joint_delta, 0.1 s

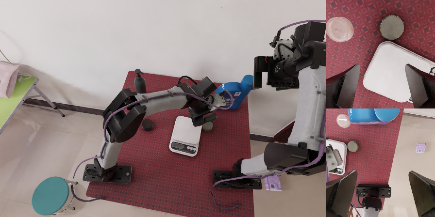R joints -11 84 109 -86 -6 -10, 274 -317 326, 48 1 -87, 1 -100 0, 87. L joints -54 116 89 -35 9 20, 262 -114 96, 15 -48 -87, -97 -24 -3, 76. Camera -141 32 864, 49 2 -87, 5 -100 0

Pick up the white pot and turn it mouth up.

L466632703348471504499
